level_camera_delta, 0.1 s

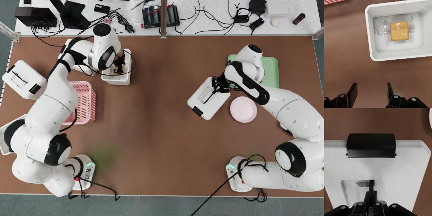R 326 1079 316, -26 91 -31, 76 0 -65, 8. L -225 989 433, 1 100 -1, 16 0 99, 51. Camera 1302, 0 98 19, 100 0 0

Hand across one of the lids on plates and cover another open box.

R455480504500530499492 L537490482500493502499
